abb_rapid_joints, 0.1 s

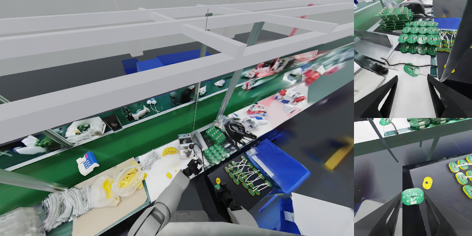R joints 21 -14 9 64 -10 4 8, 321 -271 -33, 69 17 -70, 20 -98 -3, 51. L joints 8 -1 -34 -42 -9 -10 13, 488 -126 33, 55 -64 -53, -78 -62 -6, 67. Torso joints -30. Base. Camera 157 60 1028, 65 0 -76, -1 -100 0
T_ROB_R: MoveAbsJ [21.2,-14.5,8.7,64.3,-9.9,3.7,7.7], vmax, fine, tool0;
T_ROB_R: g_MoveTo 50.5;
T_ROB_L: MoveAbsJ [7.9,-1.4,-34.4,-42.3,-9.4,-10.0,13.1], vmax, fine, tool0;
T_ROB_L: g_MoveTo 67.1;
Set_torso [-30.0];
Set_base [0.0,0.0,0.0];

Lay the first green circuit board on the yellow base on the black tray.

T_ROB_R: MoveAbsJ [19.7,-14.1,7.3,60.0,-11.0,5.8,7.7], vmax, fine, tool0;
T_ROB_R: g_MoveTo 47.5;
T_ROB_L: MoveAbsJ [8.8,-1.8,-34.4,-40.5,-9.4,-10.8,12.9], vmax, fine, tool0;
T_ROB_L: g_MoveTo 68.3;
Set_base [-0.1,0.0,0.0];
